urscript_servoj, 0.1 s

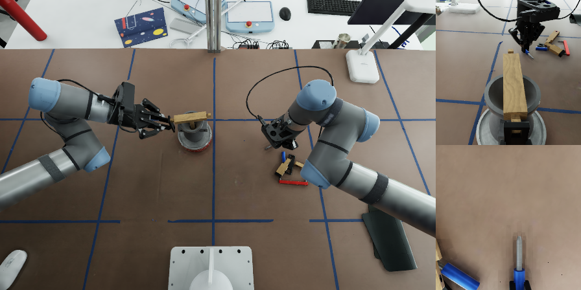R joints 39 -63 87 -76 115 -59, 492 -260 15, 0 1 -100, 87 49 0, 12. L joints -44 -120 -71 -177 -128 -9, 512 148 140, 7 -76 -64, -100 -9 0, 23. Camera 227 -15 696, 35 -1 -94, -1 -100 1
servoj([0.6775, -1.0952, 1.5182, -1.3322, 2.0039, -1.0329]) # right
rq_move(221) # right
servoj([-0.7595, -2.0997, -1.2307, -3.0979, -2.2269, -0.1490]) # left
rq_move(187) # left

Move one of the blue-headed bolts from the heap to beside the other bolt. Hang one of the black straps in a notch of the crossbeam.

rq_move(254) # right
servoj([-0.7610, -2.1061, -1.2271, -3.0951, -2.2284, -0.1488]) # left
rq_move(255) # left
